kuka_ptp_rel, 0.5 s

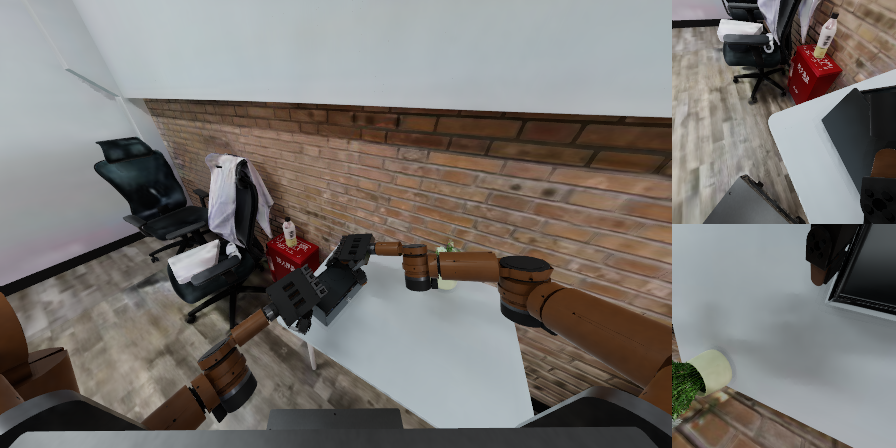R joints 156 -74 4 59 11 -9 -134, 652 -79 71, -6 -30 -95, -90 -40 18, 113, tips -83 -38 169, -160 -185 132, -128 -201 138, -37 -90 44, -19 -109 35. L joints -69 -108 -74 101 -117 -19 -14, 501 85 91, 36 5 -93, 91 -25 34, 0, tips -94 89 131, -90 102 131, -44 75 93, -37 90 43, -18 109 36. Torso joints 500. Base. Camera 91 0 717, 82 -1 -57, -1 -100 0

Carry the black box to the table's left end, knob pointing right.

R: PTP_REL {A1 2.54, A2 -0.67, A3 -4.83, A4 -5.10, A5 3.64, A6 7.04, A7 -0.43}
R: GRIP(108.6)
L: PTP_REL {A1 0.94, A2 -2.90, A3 1.82, A4 -0.96, A5 -6.43, A6 2.08, A7 9.65}
L: SET_index({index_x -0.3, index_y 0.0, index_z -0.9})
